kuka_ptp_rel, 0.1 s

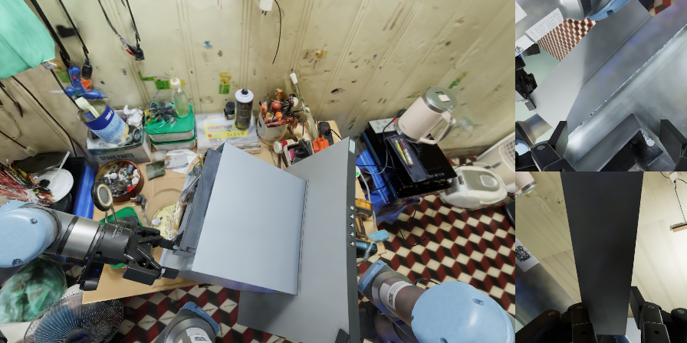R joints 37 -110 -95 -174 70 38, 40 -63 388, 80 -51 32, 31 81 50, 38. L joints -48 -72 -109 -146 64 -61, 251 268 349, -26 -83 -49, 79 10 -61, 87. Camera 122 165 979, 46 -16 -87, -17 -98 9

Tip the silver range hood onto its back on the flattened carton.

R: PTP_REL {A1 -0.38, A2 -0.30, A3 0.64, A4 -0.49, A5 -0.43, A6 -0.31}
R: GRIP(0.0)
L: PTP_REL {A1 0.39, A2 -0.71, A3 -0.16, A4 0.13, A5 0.21, A6 0.43}
